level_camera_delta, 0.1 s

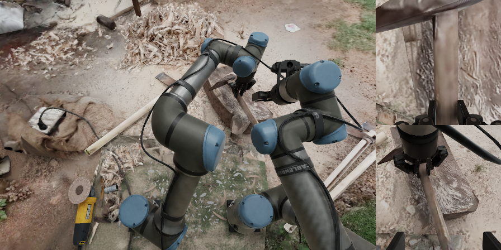R 299 606 457, 0 88 47, 100 0 0, 88. L 249 797 636, -5 100 -6, 95 7 31, 28. Camera 1035, -1 87 50, 100 2 0

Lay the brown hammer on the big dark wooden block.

L501524499500501501472
